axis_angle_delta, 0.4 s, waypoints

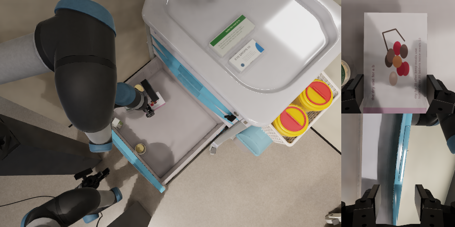R 118 21 -433, 75 -12 65, -64 11 76, 36. L 475 89 -292, 24 -5 -97, -18 -98 0, 59. Camera 350 -197 755, 16 17 -97, 73 -68 0

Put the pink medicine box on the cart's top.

right position: 1.0 0.0 0.3; rotation: 0.15 -0.69 0.71 0.6; gripper: 3.6
left position: 1.2 -0.8 16.1; rotation: 0.06 -0.09 0.99 2.9; gripper: 1.9
